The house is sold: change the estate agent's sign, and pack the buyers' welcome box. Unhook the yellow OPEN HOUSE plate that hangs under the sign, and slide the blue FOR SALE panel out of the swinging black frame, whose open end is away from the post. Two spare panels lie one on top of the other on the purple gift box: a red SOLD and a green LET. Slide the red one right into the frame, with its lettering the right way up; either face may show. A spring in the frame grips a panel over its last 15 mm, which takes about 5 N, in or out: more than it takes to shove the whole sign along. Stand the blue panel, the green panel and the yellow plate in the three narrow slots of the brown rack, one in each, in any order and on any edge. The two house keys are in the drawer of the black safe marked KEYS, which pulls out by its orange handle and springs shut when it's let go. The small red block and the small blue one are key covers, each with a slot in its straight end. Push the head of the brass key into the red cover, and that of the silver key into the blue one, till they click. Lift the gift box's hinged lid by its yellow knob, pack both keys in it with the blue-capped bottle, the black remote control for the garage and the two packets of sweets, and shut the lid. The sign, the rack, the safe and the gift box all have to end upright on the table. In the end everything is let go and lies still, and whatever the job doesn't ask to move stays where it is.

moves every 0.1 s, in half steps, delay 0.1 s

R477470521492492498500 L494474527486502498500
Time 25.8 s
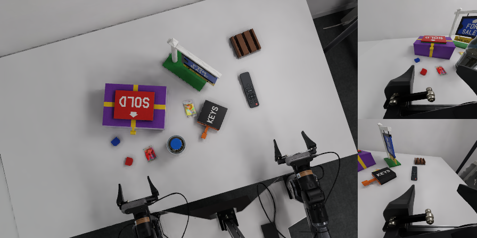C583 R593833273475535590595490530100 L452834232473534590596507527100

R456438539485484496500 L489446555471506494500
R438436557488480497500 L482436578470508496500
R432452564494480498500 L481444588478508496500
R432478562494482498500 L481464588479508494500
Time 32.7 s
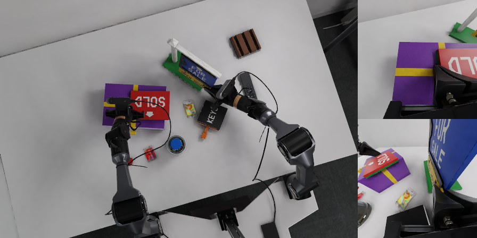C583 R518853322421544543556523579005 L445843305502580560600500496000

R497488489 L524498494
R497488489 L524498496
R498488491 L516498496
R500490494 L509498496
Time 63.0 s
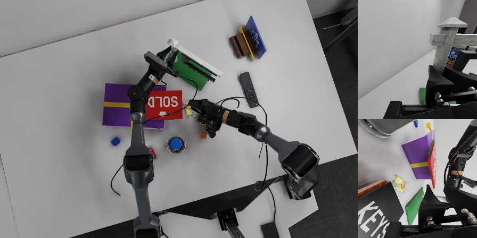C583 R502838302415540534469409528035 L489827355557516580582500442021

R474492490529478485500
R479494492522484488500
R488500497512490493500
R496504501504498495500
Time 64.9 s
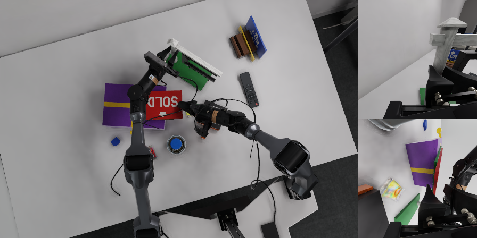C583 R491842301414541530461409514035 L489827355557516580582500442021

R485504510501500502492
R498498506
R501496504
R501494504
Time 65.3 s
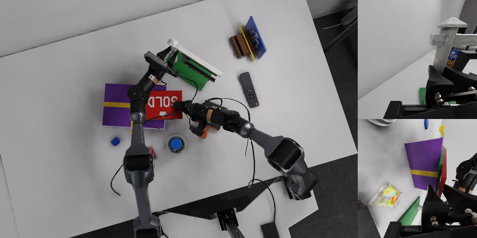C583 R489844302414541530461409513028 L489827355557516580582500442021

R501494504
R501496504499502502472
R501496502499502502472
R503500503500502500484
R512534501497504489490
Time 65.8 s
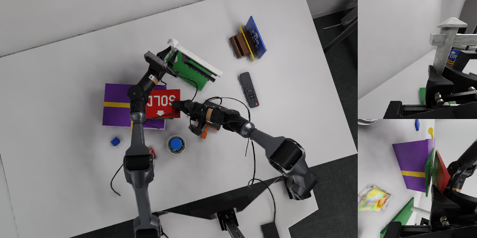C583 R486835303410532530470405510008 L489827355557516580582500442021

R516550501494504484493
R516548501494504486493
R515544500494504486493
R515516500494504486493
R514486502493504488493
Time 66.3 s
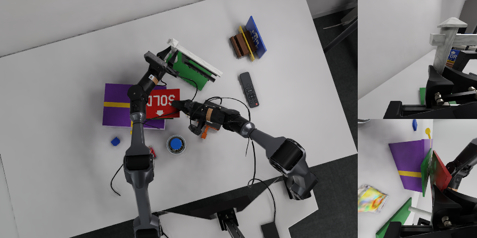C583 R486835302410533530469405510007 L489827355557516580582500442021

R514466502493504488493
R514452502496504491493
R510438501500502494494
R506422500
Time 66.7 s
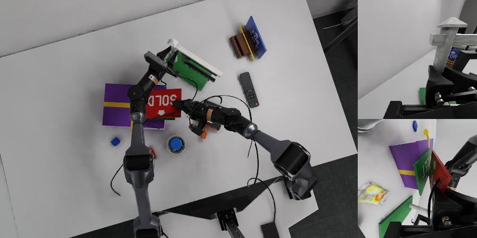C583 R489831302414541530462409514007 L489827355557516580582500442021

R500432500
R497444497502496507494
R491452495503494511494
R491452493505494512494
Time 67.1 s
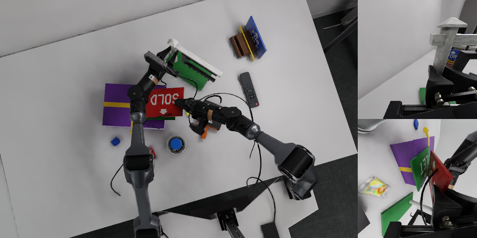C583 R490829303416545531458411517006 L489827355557516580582500442021

R491452495505494512494
R491454495505494512494
R491456495505494512494
R491460495504496509494
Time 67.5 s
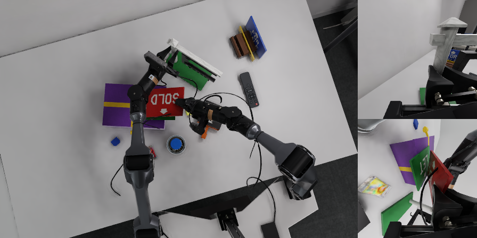C583 R490828304416545532458411516006 L489827355557516580582500442021

R490466493504494509494
R488470490502494509494
R490474491502496507495
R491478493502496507495
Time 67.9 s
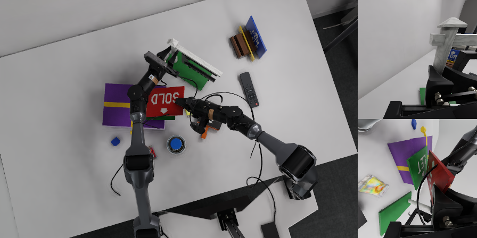C583 R490826303415543531460410515006 L489827355557516580582500442021

R493488494
R495496496
hold
hold
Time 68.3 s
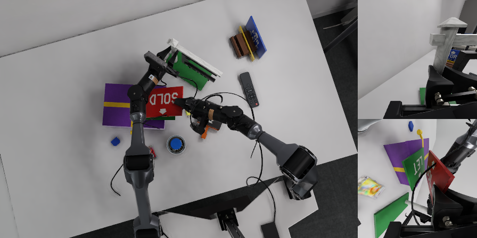C583 R489824303414541530462409513006 L489827355557516580582500442021

hold
hold
R528494497494502500495
R558486494489504503495
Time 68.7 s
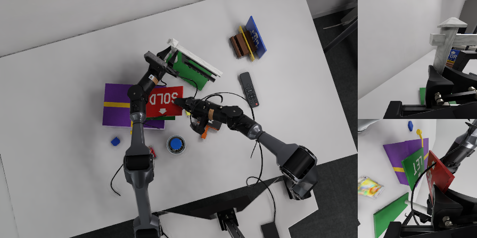C583 R490824303414540530462408514006 L489827355557516580582500442021

R581482494482506503495
R589480494477508506495
R588478492473508507495
R574482490473508507495
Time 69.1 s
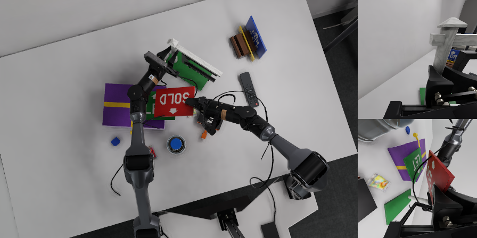C583 R503818302413539530467409525006 L489827355557516580582500442021

R564482493470510510495
R557480496465512515495
R553482503460514518495
R548482505460516518495
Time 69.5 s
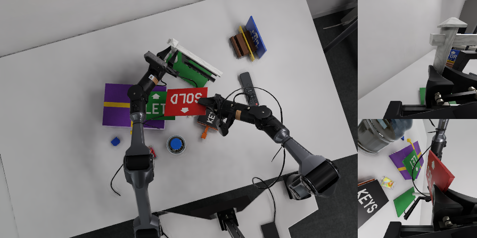C583 R512812302412537529477412542006 L489827355557516580582500442021

R545490509460518518495
R547494511460520518495
R551502510460520518495
R557506510459522520495
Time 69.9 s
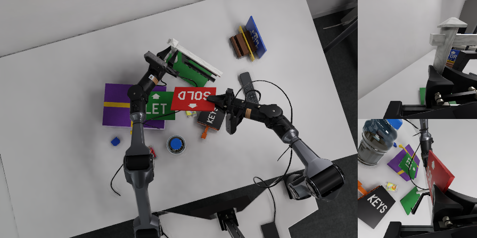C583 R519810304411534531491421561006 L489827355557516580582500442021

R562514507461522520495
R567518507461524520495
R572524502461524520495
R575528499461526520495
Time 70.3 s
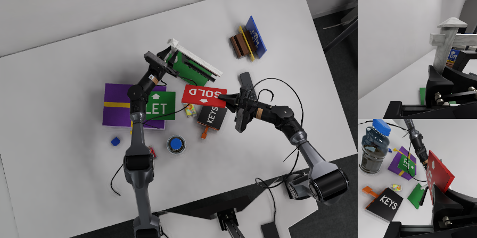C583 R530811305412531536508435576006 L489827355557516580582500442021

R577534493462526518495
R576538490462526518495
R574542488462526518495
R573544485462524518495
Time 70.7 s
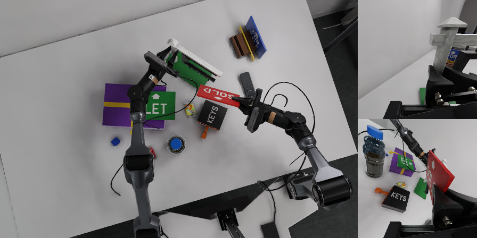C583 R542816304415530543526454585006 L489827355557516580582500442021

R569544484462524518495
R563544485463524519495
R541532489473518513495
R535530495475516514495
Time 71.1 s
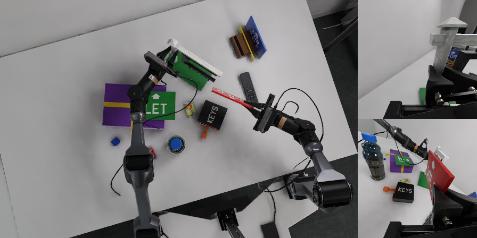C583 R552822302418531548541473587006 L489827355557516580582500442021

R531528501475514514495
R531530501475514514495
R521528500479510509495
R516528502481508507495
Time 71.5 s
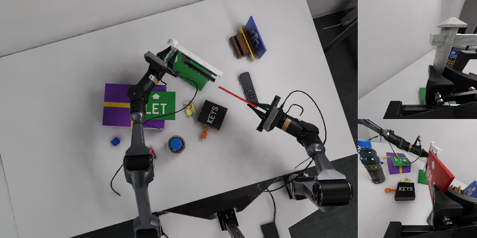C583 R556824302419530551548483586006 L489827355557516580582500442021

R513528506481508507495
R514530508481508507495
R514528508481508507495
R512526508482506505495
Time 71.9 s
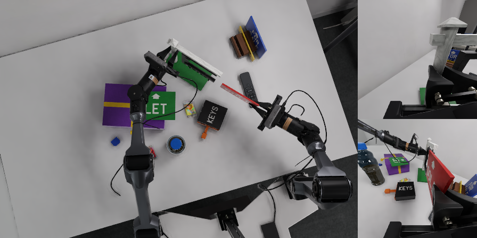C583 R558827304420531552552491585006 L489827355557516580582500442021

R512526508484506506495
R510522507486506506495
R507518504491504504495
R504512501493502502495
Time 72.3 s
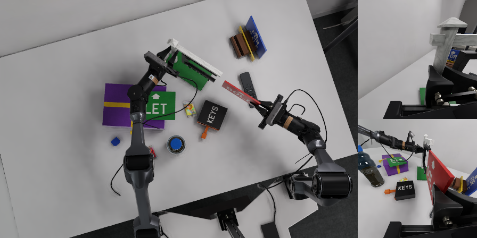C583 R559829305421532552554497584006 L489827355557516580582500442021

R504510501493500502495
R504512499493500502495
R502510499
R501510498
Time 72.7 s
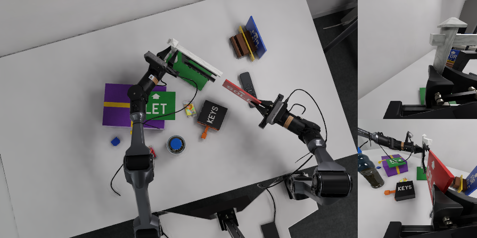C583 R560829305421532552555499584006 L489827355557516580582500442021

R501508496
R501504498
hold
hold
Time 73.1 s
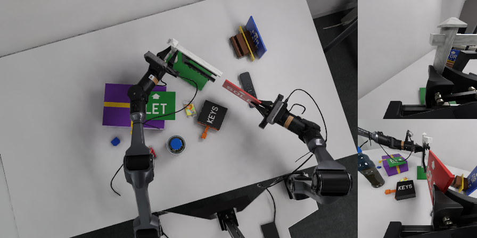C583 R560830305421533551554500584006 L489827355557516580582500442021

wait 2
R490500506
R485502510
R480500513502502499495
R485500515
